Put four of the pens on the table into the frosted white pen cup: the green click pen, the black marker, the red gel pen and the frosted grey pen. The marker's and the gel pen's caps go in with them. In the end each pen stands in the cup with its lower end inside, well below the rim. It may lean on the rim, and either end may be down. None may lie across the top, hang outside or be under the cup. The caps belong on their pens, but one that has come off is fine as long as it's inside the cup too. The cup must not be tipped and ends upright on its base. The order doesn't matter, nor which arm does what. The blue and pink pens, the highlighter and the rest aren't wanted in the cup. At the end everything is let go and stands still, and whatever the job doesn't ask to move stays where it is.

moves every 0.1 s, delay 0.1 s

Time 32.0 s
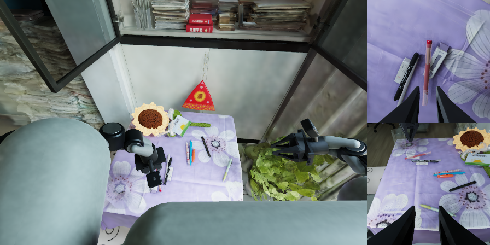C546 R577620332409538514515500599026e611587235 L474650326506600495405504470019e418571265

L509502495506506506500
L506502497503503502500
L502501499
hold
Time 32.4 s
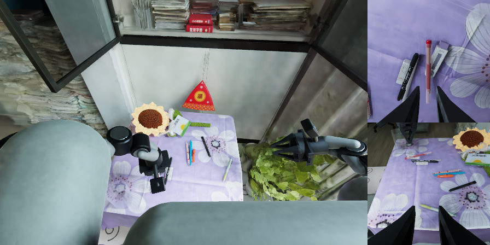C546 R577620332409538514515500599026e611587235 L476651325500600501403500475019e418572264

hold
hold
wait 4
L502510495
L503520490
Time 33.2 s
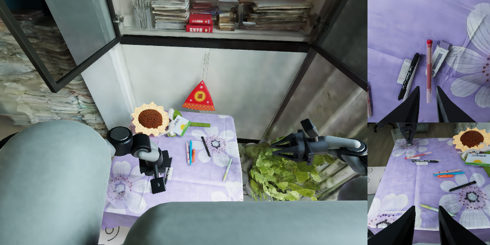C546 R577620332409538514515500599026e611587235 L476651325499600502403499475019e419573264

L506530484
L506530485498500499500
L503527488
L503520492
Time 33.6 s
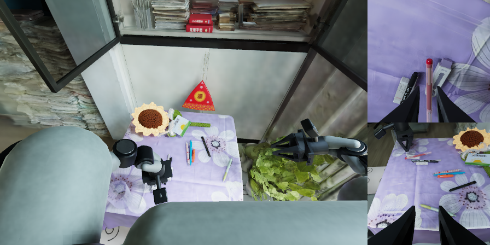C546 R577620332409538514515500599026e611587235 L477660321499600501403499476019e420577261

L503517495
L502515497
L501513498
L501511498
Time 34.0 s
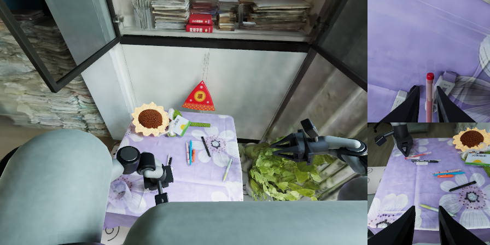C546 R577620332409538514515500599026e611587235 L478667319498600501403499475019e422581260

L501510498
L501510498
L501507498
L501507498
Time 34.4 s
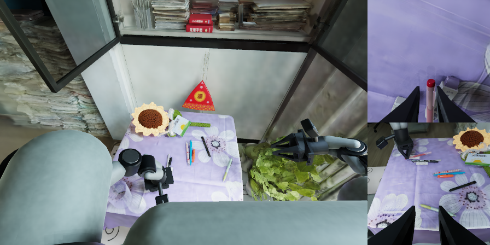C546 R577620332409538514515500599026e611587235 L478670319499600501403499475019e424583260

L501508499
L500507498
L501504497
L500502498
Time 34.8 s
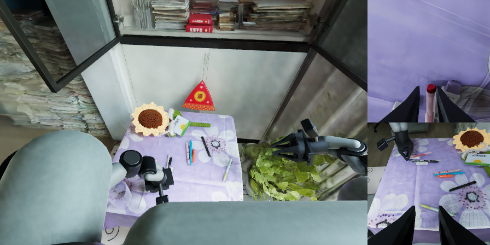C546 R577620332409538514515500599026e611587235 L478672319499600501403499475019e425584260

L500502499
L500502499
L500502499
hold
hold
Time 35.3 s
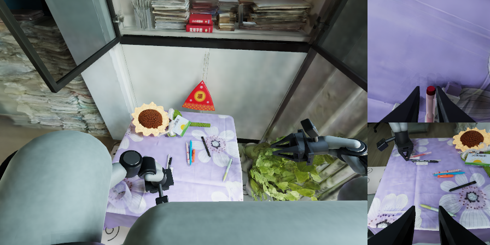C546 R577620332409538514515500599026e611587235 L478672319499600501403499475019e425584260

hold
L500502500
L500504500
L499503499500501499494
L499502499500501499494
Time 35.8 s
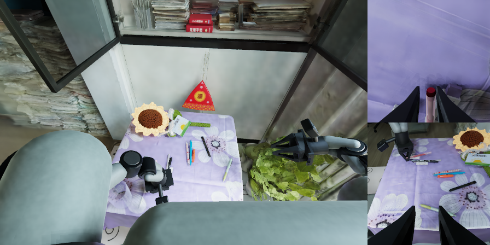C546 R577620332409538514515500599026e611587235 L478673319499600501403500475018e425584260

L498501499500500500490
L498501499500499501492
L498501499500500501494
L498501499500500501495
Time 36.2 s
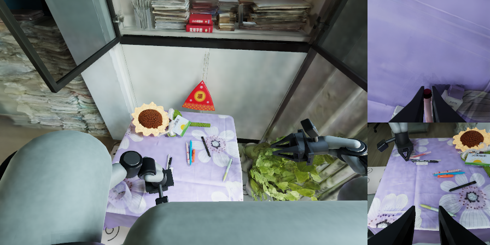C546 R577620332409538514515500599026e611587235 L479673319500600501403501476008e425584260

L498500499500500501495
L499500499499500500504
L498501499
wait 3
L499495500
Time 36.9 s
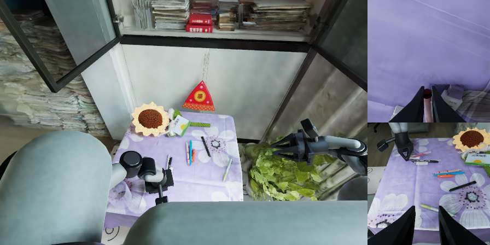C546 R577620332409538514515500599026e611587235 L478673319500600501403501476008e425584260

L499490500
L499492501
L502495503
L502497503
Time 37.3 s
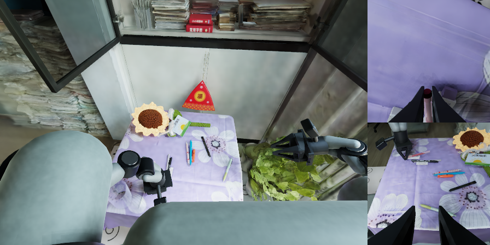C546 R577620332409538514515500599026e611587235 L477672317500600499403500476008e424583260

L502497504
L502497504
L502497503
L501498502
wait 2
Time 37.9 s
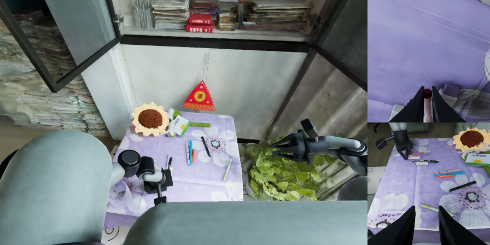C546 R577620332409538514515500599026e611587235 L478672318500600499403500476008e424583260

hold
L500495500
L500490500
L499480500499497499500
L497472500497495497500
L495471499494492493500
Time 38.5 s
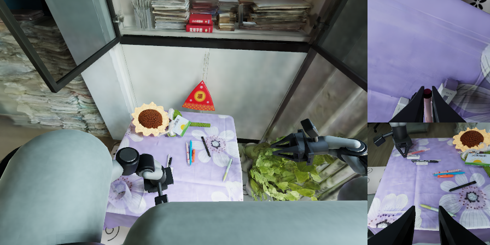C546 R577620332409538514515500599026e611587235 L479668317502600498403501475008e422581260

L490475501492489491500
L488477498490487490500
L489476497490487488500
L485475498490487489500
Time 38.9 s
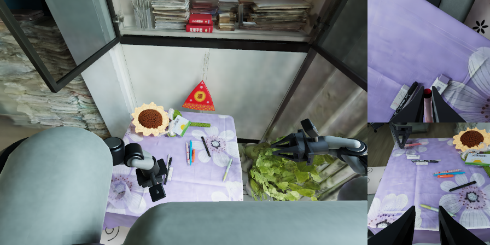C546 R577620332409538514515500599026e611587235 L478656315515598487408509462008e417572260

L483475497490487489500
L480476496490487489500
L480476495490487489500
L479476495490487489500
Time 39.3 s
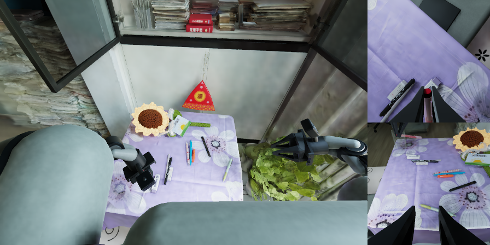C546 R577620332409538514515500599026e611587235 L472644313537590476421518442008e412559260

L479475495490487489500
L478476495490486490500
L478476495490486489500
L480478493490487489500
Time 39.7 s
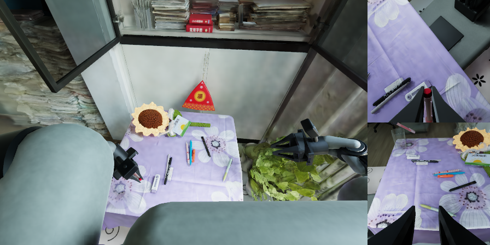C546 R577620332409538514515500599026e611587235 L465633311556578472436519426008e410548259

L479479493490487489500
L480480494490487489500
L479482494489487490500
L482484493489487490500
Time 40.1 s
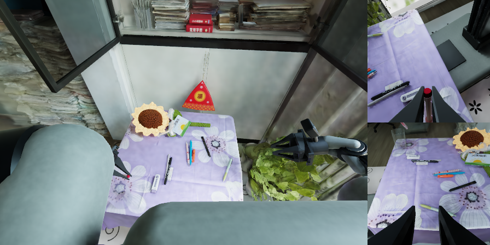C546 R577620332409538514515500599026e611587235 L460625309572565473452518414008e409541257

L483486493489488489500
L485489494489488489500
L487492493489487489500
L490494493489487489500
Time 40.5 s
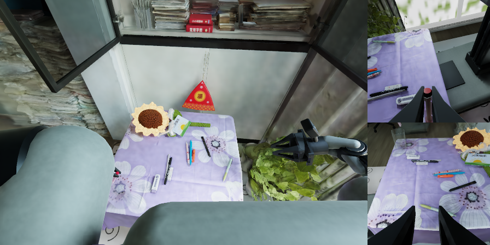C546 R577620332409538514515500599026e611587235 L454617307587546480473510404008e409538256

L490495495489487489500
L493499497493493494500
L496503497498498499500
L498503498
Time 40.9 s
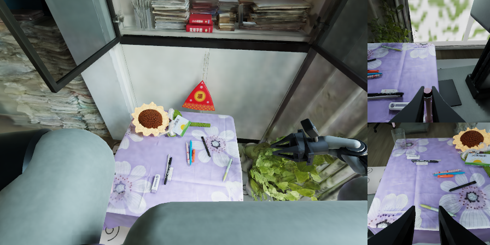C546 R577620332409538514515500599026e611587235 L452615306594532487486501401008e409538255

L498502499
L498502499
L498502499
L498502499
L499502499
hold
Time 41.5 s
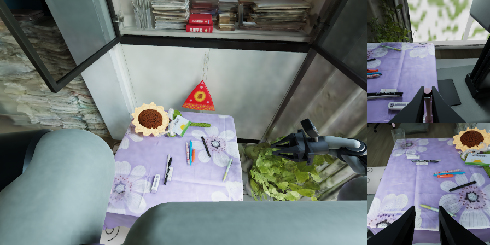C546 R577620332409538514515500599026e611587235 L451615305594533487486501401008e409538255

hold
hold
L499507500
L499515499
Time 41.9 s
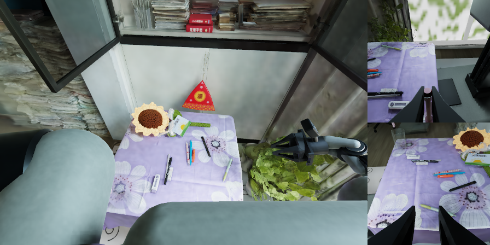C546 R577620332409538514515500599026e611587235 L451615305594533487486501401008e409538255

L501527499
L503533500
L504525500
L505521499
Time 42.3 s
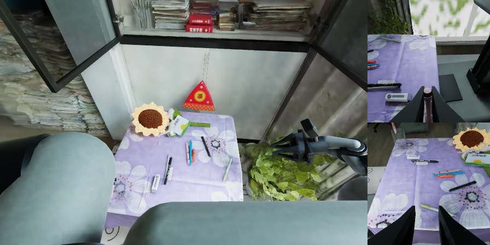C546 R577620332409538514515500599026e611587235 L450626305593534488487501401008e409548255

L502521500
L501520501
L504517497
L503513498
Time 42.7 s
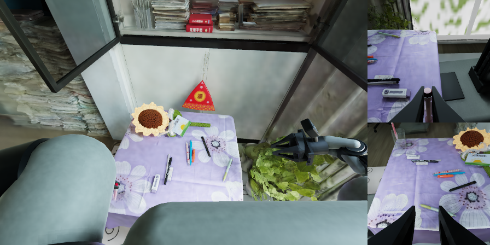C546 R577620332409538514515500599026e611587235 L450633306593534489488501401008e410555255

L502511500
L501510500
L502509499
L502507498
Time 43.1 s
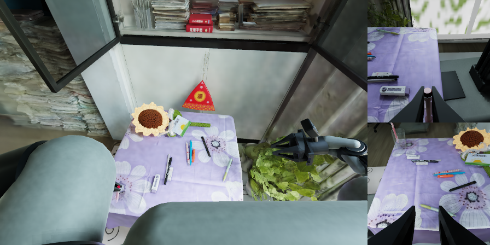C546 R577620332409538514515500599026e611587235 L450637306594533489488501401008e411560255

L502507499
L501507499
L502505499
L502503498499501499518
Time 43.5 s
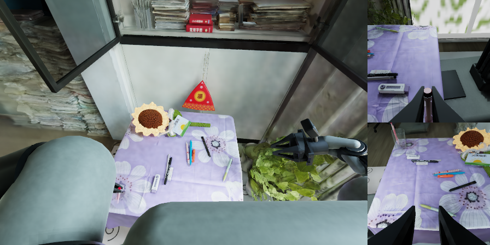C546 R577620332409538514515500599026e611587235 L450640306594533489488501401008e412563255

L501501499499501500518
L501500500500501500513
hold
hold
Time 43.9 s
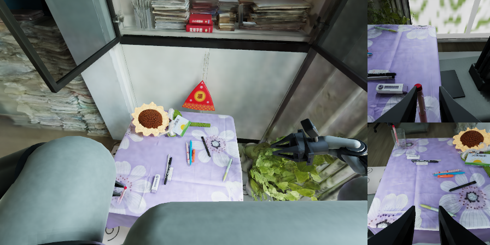C546 R577620332409538514515500599026e611587235 L450641305594533488487500401024e412564255

hold
hold
hold
hold
hold
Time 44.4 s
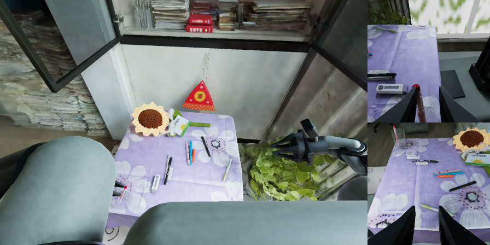C546 R577620332409538514515500599026e611587235 L450641305594533488487501401025e412564255

hold
L493497501
L485494503
L481491508503502502500
L482489510507506505500
L490489512511510507500
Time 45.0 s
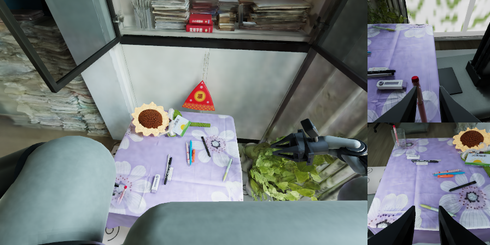C546 R577620332409538514515500599026e611587235 L446639305593534485484500401025e412564255

L496493511512512509500
L502496508512512509500
L506495509513511508500
L509493512514511507500
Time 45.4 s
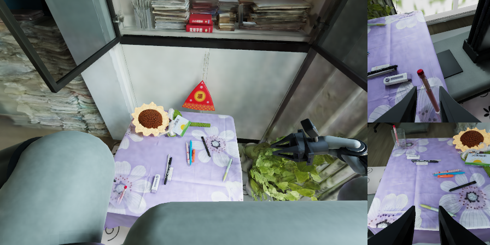C546 R577620332409538514515500599026e611587235 L444637308583550476465513407025e412561258

L509494512513512508500
L511495512513512508500
L514496512513512508500
L516497511513511508500
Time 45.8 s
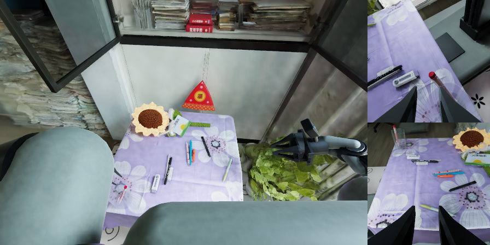C546 R577620332409538514515500599026e611587235 L447636312573562472449522417025e412559259

L517497511513511508500
L517498511512511508500
L518499511512512508500
L520500512512512508500
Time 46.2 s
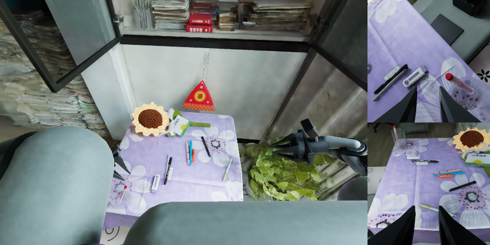C546 R577620332409538514515500599026e611587235 L454636316557577472430528434025e411558260

L523500512513511507500e502501504
L524501512513511507500e502503504
L523501511512512507500
L525503510512512507500
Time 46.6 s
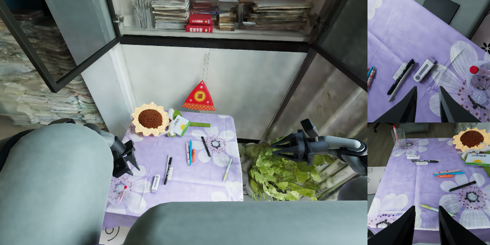C546 R577620332409538514515500599026e611587235 L461637320542588478417528452025e412559261

L524504509512512507500
L522505508512512508500
L521506508512512508500
L522507507511512507500
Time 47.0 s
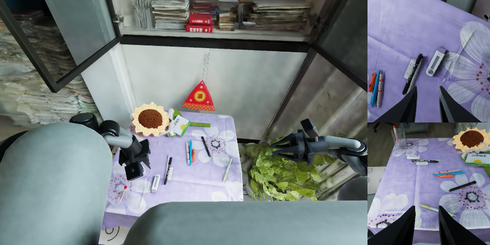C546 R577620332409538514515500599026e611587235 L468639324529595486408524470025e414564262

L521509505511512508500
L520510504511513508500
L521511501511513507500
L518512501511513507500
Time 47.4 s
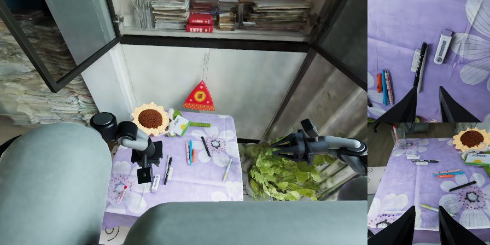C546 R577620332409538514515500599026e611587235 L475642329513599502401513492025e418572263

L516512500510513507500
L511509498505508504500
L508508498503505502500
L505508499503504502500
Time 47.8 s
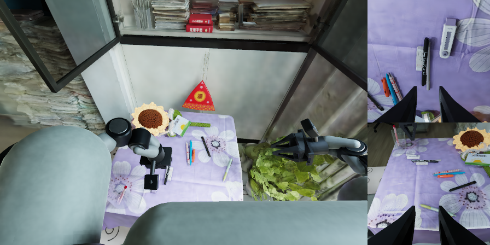C546 R577620332409538514515500599026e611587235 L479646330505599513400504506025e422579263

L507509496502504501500
L508508496501504500500
L507508496501503500500
L507508497501503500500
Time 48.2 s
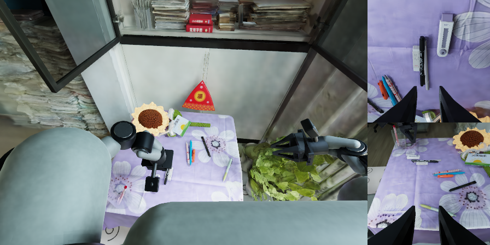C546 R577620332409538514515500599026e611587235 L480649331501599517400499510025e423582262

L507509496501503500500
L508506496500503498500
L505503495
L504501496
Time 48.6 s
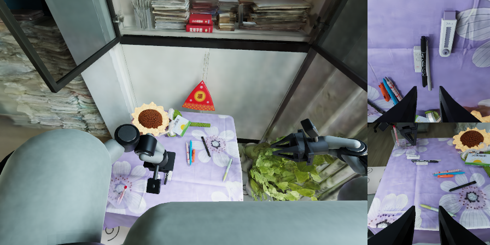C546 R577620332409538514515500599026e611587235 L481651331501598519401498513025e425584262

L503502496
L503502496
L503502497
L501501498
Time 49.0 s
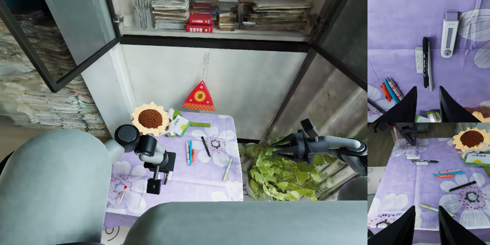C546 R577620332409538514515500599026e611587235 L481651330501598519401499513025e425584262

L501500498
hold
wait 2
L501511496
L501522493
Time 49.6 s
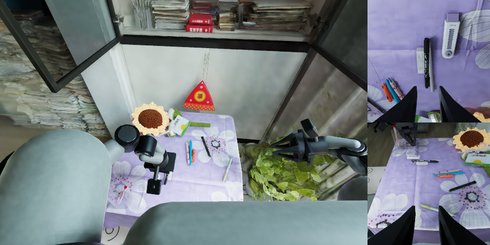C546 R577620332409538514515500599026e611587235 L482651330502598519401499514025e425585261

L502530490499500500500
L501531491
L501526494
L501519495499500500500
